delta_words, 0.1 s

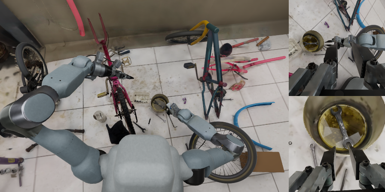R 197 1342 364, -32 86 40, 76 -3 65, 21. L -78 842 426, 76 64 10, 57 -58 -58, 22. Camera 1463, 0 94 34, 100 0 0

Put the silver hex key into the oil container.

R right 14 down 9 near 30 tipaway 1 cw 3 tipleft 1 close 1 L right 0 open 1
